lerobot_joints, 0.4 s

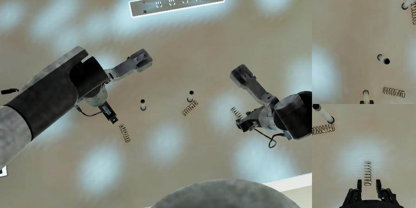R joints 50 71 -77 -111 94 47 -26, 385 -254 31, 32 15 -94, 43 -90 1, 30. L joints -94 22 120 -74 -73 55 -25, 472 116 56, 4 -8 -100, -90 -44 0, 12. Camera 114 48 1079, 32 -6 -94, -19 -98 0
{"right_j1.pos": 50.2, "right_j2.pos": 71.4, "right_j3.pos": -76.7, "right_j4.pos": -111.0, "right_j5.pos": 93.9, "right_j6.pos": 46.7, "right_j7.pos": -26.2, "right_grip.pos": 43, "left_j1.pos": -93.7, "left_j2.pos": 21.9, "left_j3.pos": 119.9, "left_j4.pos": -74.3, "left_j5.pos": -72.7, "left_j6.pos": 54.6, "left_j7.pos": -25.5, "left_grip.pos": 17}

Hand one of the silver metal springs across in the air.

{"right_j1.pos": 49.2, "right_j2.pos": 69.3, "right_j3.pos": -77.6, "right_j4.pos": -108.5, "right_j5.pos": 92.0, "right_j6.pos": 45.3, "right_j7.pos": -25.3, "right_grip.pos": 11, "left_j1.pos": -95.4, "left_j2.pos": 20.8, "left_j3.pos": 122.9, "left_j4.pos": -74.0, "left_j5.pos": -75.6, "left_j6.pos": 52.9, "left_j7.pos": -25.0, "left_grip.pos": 0}
